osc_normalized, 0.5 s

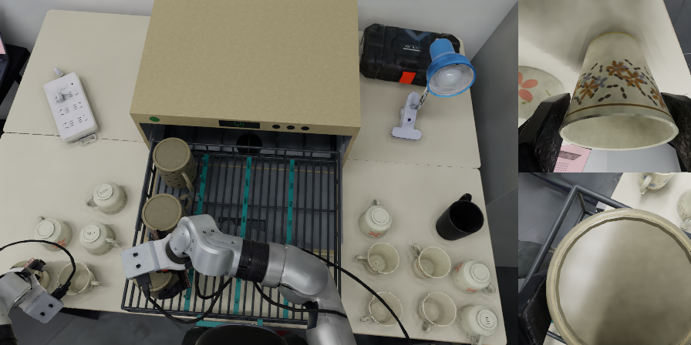R 205 183 158, -26 52 -81, 90 44 -1, 81. L 194 474 49, 24 33 -91, -81 59 0, 65. Camera 78 -20 958, 40 3 -92, 7 -100 0

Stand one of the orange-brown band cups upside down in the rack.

[0.003, -0.002, 0.076, 0.000, 0.000, 0.000, -1.00, 0.003, 0.001, 0.069, -0.001, -0.001, -0.003, -0.18]
